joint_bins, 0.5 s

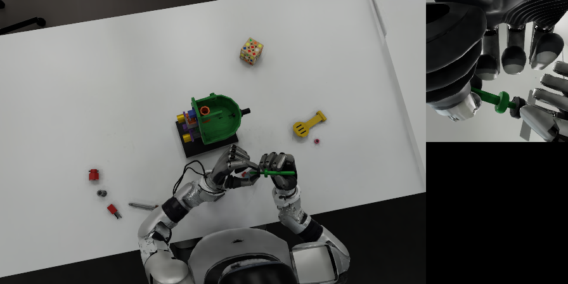R joints 15 -37 31 -34 57 -44 8, 186 -111 289, -21 48 85, -95 12 -30, 7, tips -6 -87 129, -8 -108 129, 2 -77 89, 16 -82 84, 33 -86 75. L joints -27 20 -52 -6 2 -36 33, 196 -68 275, -37 -87 33, 64 2 77, 17, tips -4 80 132, -6 111 131, 3 80 84, 18 83 80, 32 84 73. Camera 136 38 864, 24 -4 -97, -17 -99 0

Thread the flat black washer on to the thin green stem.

125 135 131 131 121 129 124 0 128 128 128 128 128 128 128 128 128 128 128 128 128 128 128 129 129 130 125 128 130 128 0 128 128 128 128 128 128 128 128 128 128 128 128 128 128 128
